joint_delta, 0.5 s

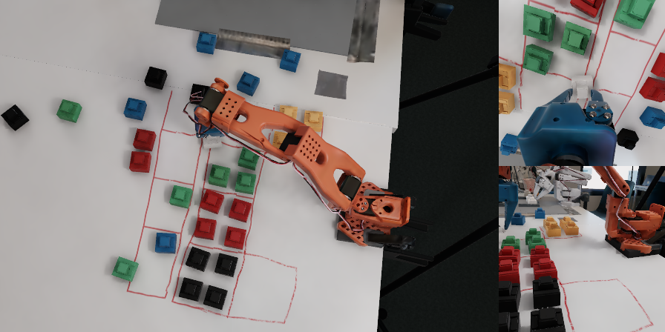R joints 20 50 -51 92 36, 262 -95 35, 2 -3 -100, 97 24 1, 26. Camera 150 212 896, 4 -29 -96, -99 -15 0

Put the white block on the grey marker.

R500552454497501499
